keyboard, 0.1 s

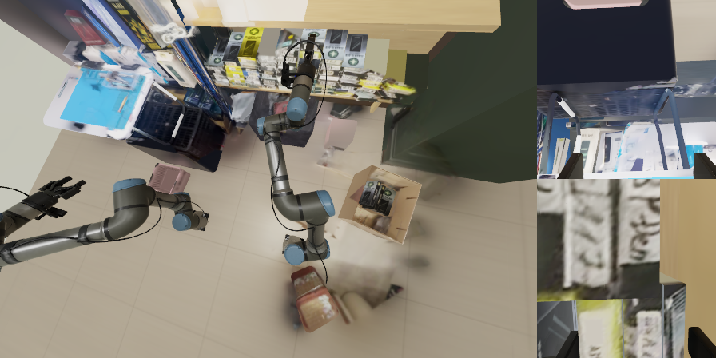R 110 520 666, 22 -1 97, -1 -100 -1, 84. L -1054 607 155, 18 56 81, -97 -3 24, 87. Camera 1184, -13 97 20, 99 13 0

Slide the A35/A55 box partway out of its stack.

R> f1 w1 k1 x1
